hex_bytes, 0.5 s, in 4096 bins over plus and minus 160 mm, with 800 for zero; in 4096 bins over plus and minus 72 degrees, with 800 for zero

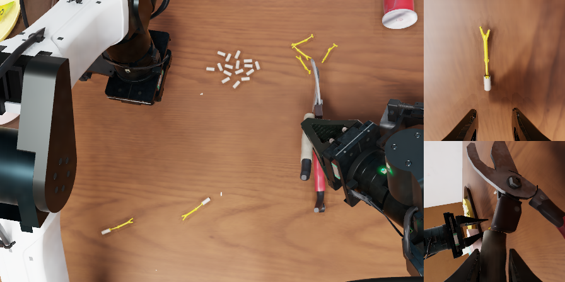R 50 783 314, -62 37 69, 21 93 -31, 20. L -173 839 411, 0 100 2, 21 -2 98, 25. Camera 868, -9 93 36, 99 10 0

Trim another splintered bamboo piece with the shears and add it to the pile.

800800800800800800FFF7FA8008087FD7FE7FDBB4
